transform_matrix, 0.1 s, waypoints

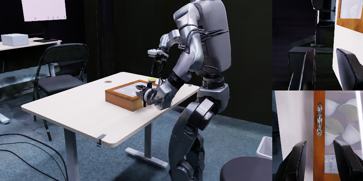R 199 23 143, 3 49 -87, 100 -9 -1, 30. L 162 219 122, 94 -34 -3, -4 -1 -100, 22. Camera -450 1014 470, 58 -75 -33, -79 -61 0
right matrix: 0.087 0.996 0.034 0.199 0.868 -0.092 0.488 0.023 0.489 -0.013 -0.872 0.143; gripper: 0.030
left matrix: -0.338 -0.038 0.941 0.162 -0.941 -0.013 -0.338 0.219 0.025 -0.999 -0.031 0.122; gripper: 0.022

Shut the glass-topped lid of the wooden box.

right matrix: 0.082 0.996 0.038 0.202 0.870 -0.090 0.485 0.022 0.487 -0.006 -0.873 0.144
left matrix: -0.337 -0.040 0.941 0.161 -0.941 -0.011 -0.338 0.219 0.024 -0.999 -0.034 0.122
